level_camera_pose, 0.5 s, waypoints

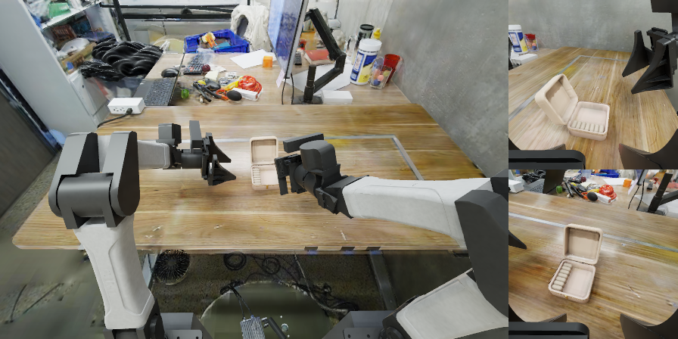R 105 521 460, -24 49 84, 95 -4 30, 74. L -84 532 514, 94 23 24, 26 -3 -97, 74. Camera 620, -1 72 69, 100 2 0
R526630365476549584595496530074 L479633378594523524526497403074

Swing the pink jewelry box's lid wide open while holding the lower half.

R527629364474550583595500530074 L478631378594522525526498404074
